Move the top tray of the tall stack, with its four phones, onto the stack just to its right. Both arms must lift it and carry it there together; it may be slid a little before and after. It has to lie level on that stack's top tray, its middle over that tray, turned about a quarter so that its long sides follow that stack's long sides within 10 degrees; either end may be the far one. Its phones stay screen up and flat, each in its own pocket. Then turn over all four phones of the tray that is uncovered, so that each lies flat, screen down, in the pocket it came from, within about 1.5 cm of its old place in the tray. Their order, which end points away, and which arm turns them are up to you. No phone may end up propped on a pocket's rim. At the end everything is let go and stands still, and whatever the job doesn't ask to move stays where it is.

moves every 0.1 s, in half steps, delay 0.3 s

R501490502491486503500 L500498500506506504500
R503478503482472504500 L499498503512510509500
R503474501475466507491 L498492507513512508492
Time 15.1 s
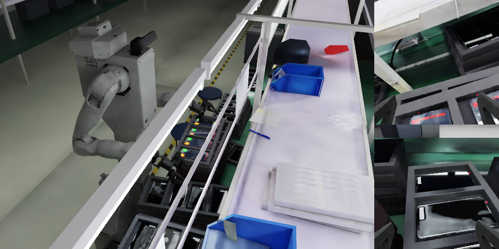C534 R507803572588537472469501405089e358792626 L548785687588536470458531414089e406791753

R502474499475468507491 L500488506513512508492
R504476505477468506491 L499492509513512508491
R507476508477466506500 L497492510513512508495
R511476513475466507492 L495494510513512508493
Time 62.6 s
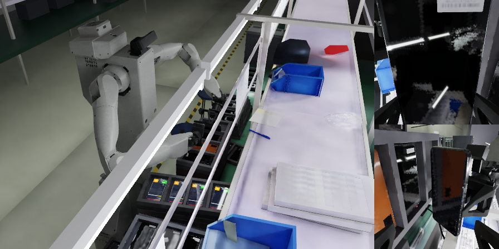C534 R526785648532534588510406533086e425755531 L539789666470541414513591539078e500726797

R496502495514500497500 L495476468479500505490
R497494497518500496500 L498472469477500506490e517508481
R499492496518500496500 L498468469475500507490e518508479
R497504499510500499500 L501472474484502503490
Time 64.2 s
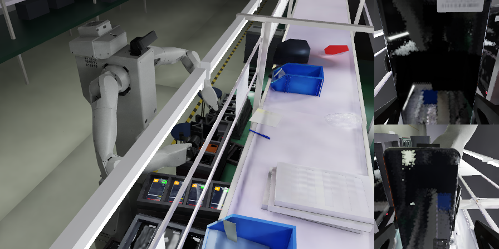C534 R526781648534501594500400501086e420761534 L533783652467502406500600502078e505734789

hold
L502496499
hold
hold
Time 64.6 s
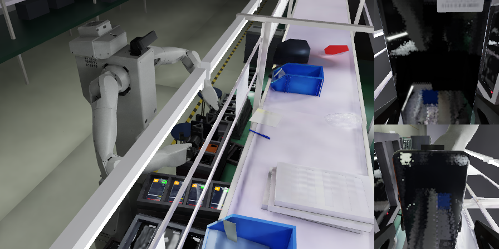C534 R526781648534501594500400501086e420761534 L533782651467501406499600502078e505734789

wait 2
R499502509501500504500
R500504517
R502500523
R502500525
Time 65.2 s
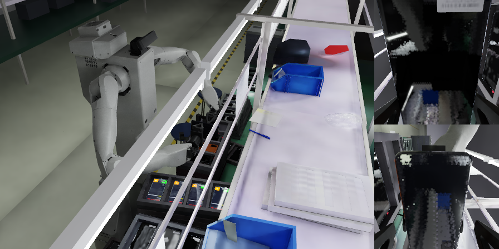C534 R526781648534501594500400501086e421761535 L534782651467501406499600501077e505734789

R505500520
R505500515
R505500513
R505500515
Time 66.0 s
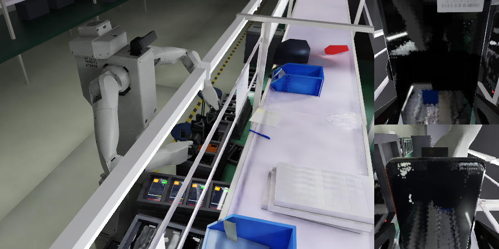C534 R527782654534501594501400501086e424764538 L534782651467501406499600501077e505734789

R499500503503498501478
R500500500500498500487
R500500500500500500487
R498502501501500502487
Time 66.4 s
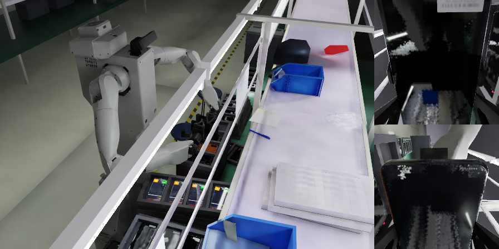C534 R528782655534501594502400500078e424765539 L534782651467501406499600501077e505734789

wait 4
L500500500499500498514
L500500500500500500513
L500500500500500500510
hold
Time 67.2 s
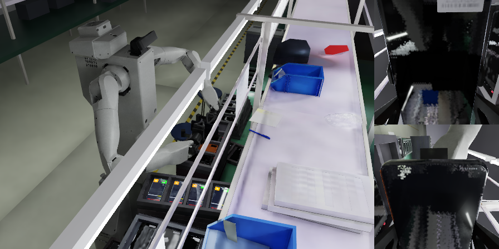C534 R528782655534501594502400500078e424765539 L534782651467501406499600501078e505734789

hold
hold
hold
R499498498 L505502509
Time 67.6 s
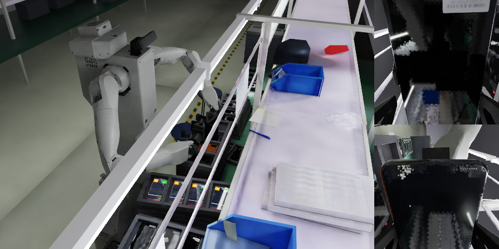C534 R528782655534501594503400500078e425765539 L533781651467500406499600501088e505734789

R498498494 L506502517
R501502502492500503490 L515502541502496499500
R503506508487500505490 L521502565502490499500
R508508516479498507490 L525504582500484500500
R513508525477498508490 L522510586502480499500
R514494533480498505490 L513518580504480501500
R515482541482498504490 L508518578503482503500
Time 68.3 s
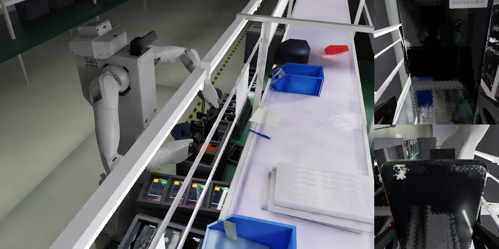C534 R527785657533509594506400508078e426764538 L536780658470500405500600500089e502731793

R513488542481498507490 L511516579503480503500
R514494540479498507490 L512518583503480501500
R511490526490498501490 L504516554503488501500
R512486528490498501490 L504518554505488502500
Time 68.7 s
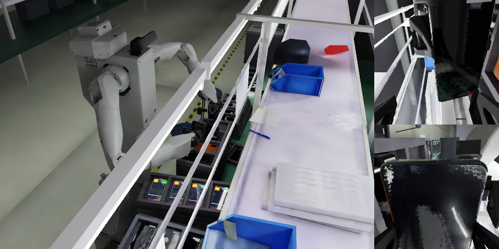C534 R529788662530529591513404526078e432763540 L540780673483499402501600499089e495725801

R511498530481498507490 L507514563503484501500
R515498535477498508490 L508514578503480501500
R511482532492498503490 L506520559505486502500
R513484531490498501490e534502524 L505516557503486503500
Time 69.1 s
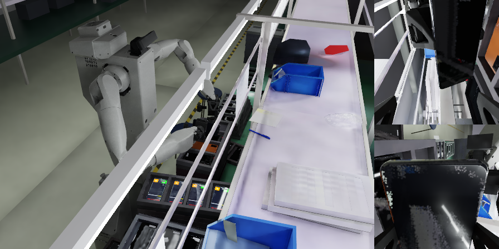C534 R530790667528542586517409539078e439762542 L543780683492499400501600499089e489720807

R513500530481500507490 L509512562501484502500
R515502535477500508490 L510514575503480501500
R510484535492498503490 L504518558505486502500
R512484534491496503490 L504516558505486502500
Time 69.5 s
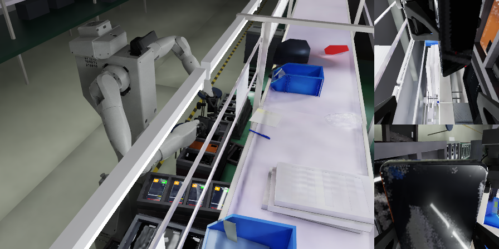C534 R531792672524555580521416551078e446762546 L545781694503499400500600499089e483715811

R512500528481498507490 L508512565503484501500
R520502531475500507490 L510514577501480502500
R514484533491498503490 L505518557503486503500
R511484538491496503490 L505518557505486502500
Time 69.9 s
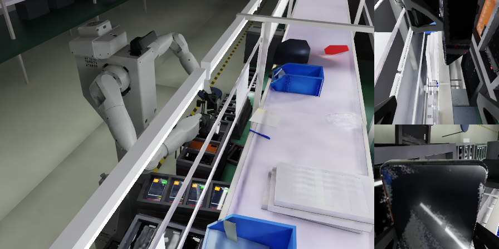C534 R532793677519566573525425561078e454761552 L548781705514499401500600499089e478711814

R511500532481498507490 L508512565503484501500
R518506532475500507490 L509512573503482501500
R515498554474498509490 L507516574505484502500
R516494562470496511490 L505516562503486503500
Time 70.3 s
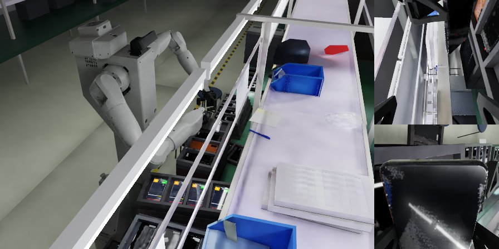C534 R534794682515576564528435571078e464759558 L550782716524499403500600499089e474707816

R521496567468496511490 L501512534503492501500
R523498564468496511490 L496512514
R519500559470496511490 L493510505
R513496544479496507490e540486577 L494510502
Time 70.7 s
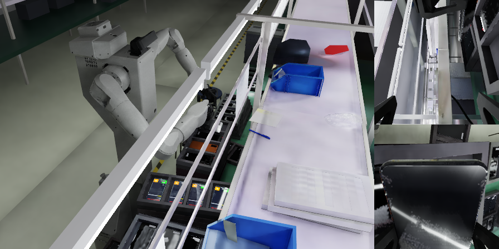C534 R536798688507589544532456584078e476755571 L553782728534499406500600499089e471703818

R512496547479498507490e537482580 L495510504
R508500529485500505490 L495508504
R514502529480500505490 L497506503
R510498535481498507490
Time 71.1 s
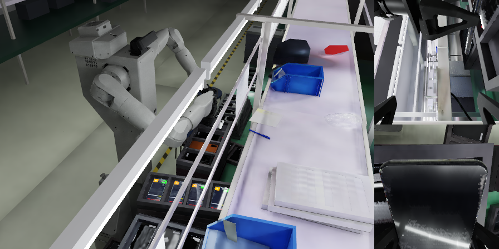C534 R539799698499597526532476592078e487750588 L553782729535499406500600499089e470703818

R514500533481498507490
R506494534489498504490e525464548
R505498521491498503490e523466534
R515498512492498501490
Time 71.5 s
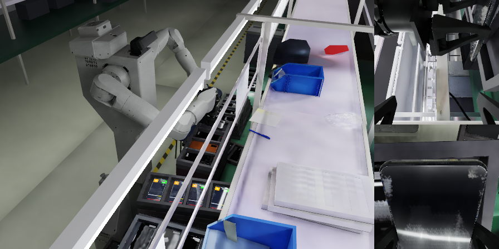C534 R541802702493599511533492594078e492747599 L552783729535500406500600500089e470703818

R518500509494500500490
R511506507492500503490
R508508506
R505506507
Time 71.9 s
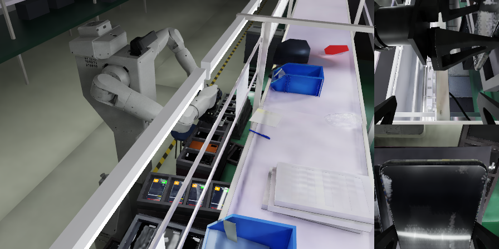C534 R542802706490599506532498595078e495743607 L552783729535500406500600500089e470703818

R501502504e504490501
R503500501e504490499
R504496499
R505492502
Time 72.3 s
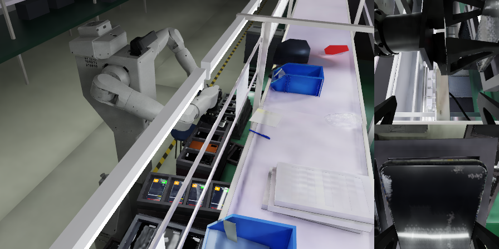C534 R543804706489599502532501595078e496742610 L552783729535500406500600500089e470703818

R505492502
R505494502
R503494503
R501496502
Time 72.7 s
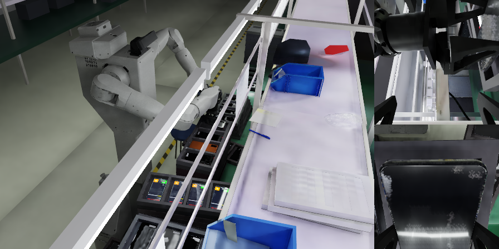C534 R543805706489599502532501595078e496742610 L552783729535500406500600500089e470703818

hold
hold
hold
R501514497
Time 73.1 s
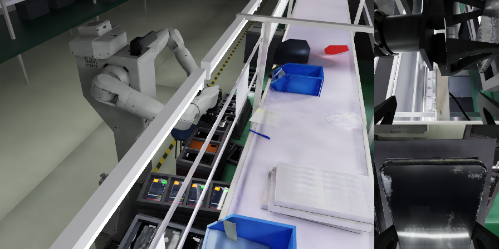C534 R543804706489599503532501595078e496742610 L552783729535500406500600500089e470703818

R501526496500498500490
R499534496
R495534498
R499530498
R508524497
R508518499499500498490e490518508
R506516498498500494490e489520504
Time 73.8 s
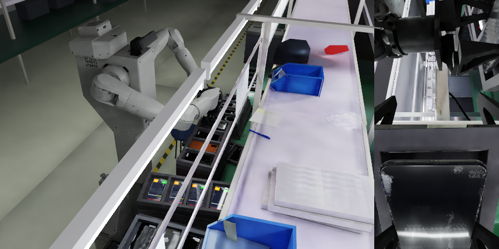C534 R544809705490599502531501595078e496743611 L552783729535500406500600500089e470703818

R498518501499500492490
R494522500496498489490
R491516499497498491490
R496514499497500491490
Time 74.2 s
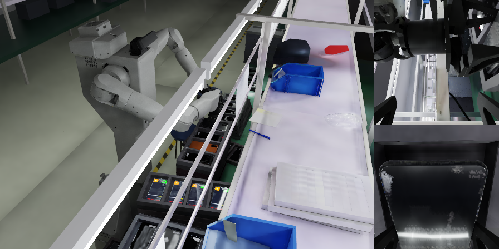C534 R546812705493600501531501595078e494745612 L552783729535500406500600500089e470703818

R497516499497502491490e485526499
R497514497497500491490e484530502
R490514501
R491512499
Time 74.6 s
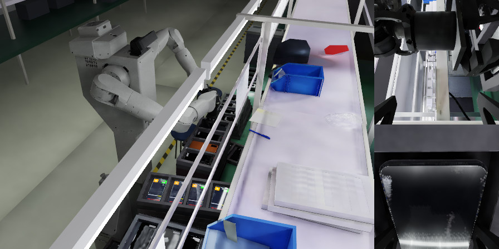C534 R546814706501600499531501595078e493747611 L552783729535500406500600500089e470703818

R497506497
R497506497
R497506497
R497504497
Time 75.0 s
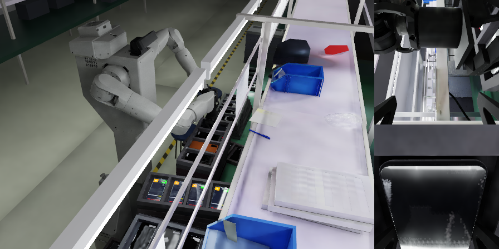C534 R545816706503600498530501595078e492750611 L552783729535500406500600500089e470703818

R499504498
hold
hold
R500500500500500500514
R500500500500500500507
R499500498498500501505
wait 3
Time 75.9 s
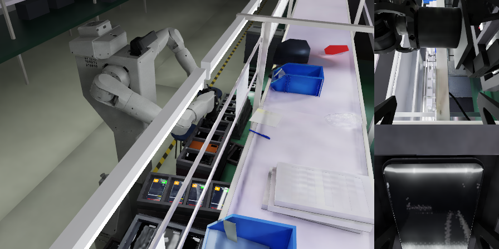C534 R545816706503600499530500595085e492750611 L552783729535500406500600500089e470703818

R498496501
R499490498
R499474498
R501460502
R499450492
R495446480
R486464454503502501495
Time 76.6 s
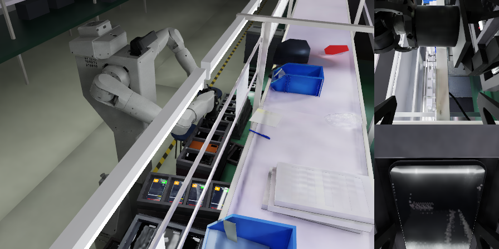C534 R544814705502600497530502595085e492749610 L552783729535500406500600500089e470703818

R479480435501502502495
R479490427
R479494429501502502500
R477494440e492484431
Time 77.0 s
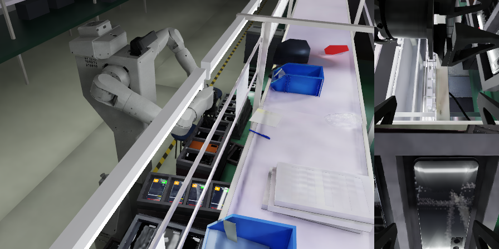C534 R542805701502600499530500595081e493747604 L552783729535500406500600500089e470703818

R480494448e496480440
R491490457
R494490470500502500500
R494498477500502500495
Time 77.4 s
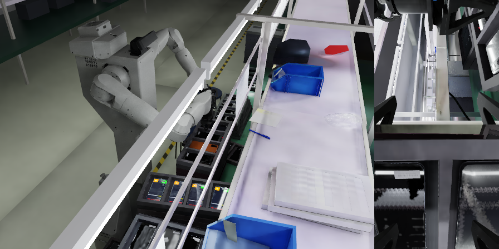C534 R536805688500600499531501595080e490746591 L552783729535500406500600500089e470703818

R496500482502500499495
R497500484e499490479
R498502484e500488481
R500500481
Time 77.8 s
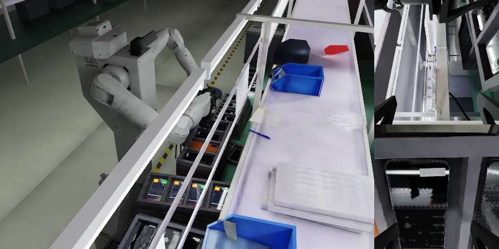C534 R535805682500600499532501595076e489745584 L552783729535500406500600500089e470703818

R500498489
R502502495
R504506499
R503504501
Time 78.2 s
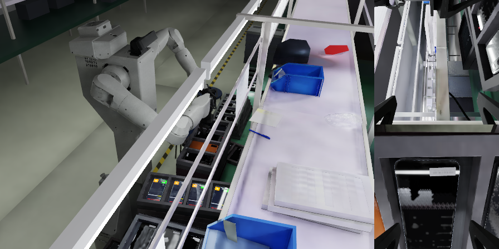C534 R534805679500600499532501595075e489743581 L552783729535500406500600500089e470703818

hold
hold
hold
hold
